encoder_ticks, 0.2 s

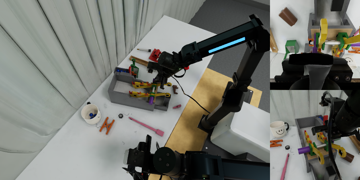R joints 31 103 71 -29 9 10, 381 -42 166, 46 15 -87, -34 94 -1, 11. L joints 25 42 34 -22 2 0, 261 381 281, 77 36 -52, -43 90 0, 44. Camera 192 420 874, 30 -42 -86, -83 -56 -1
2397,3217,2856,1718,2149,2162,11,2338,2523,2432,1797,2070,2046,44

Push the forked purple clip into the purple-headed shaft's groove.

2395,3222,2852,1728,2144,2162,0,2338,2523,2432,1797,2070,2046,45
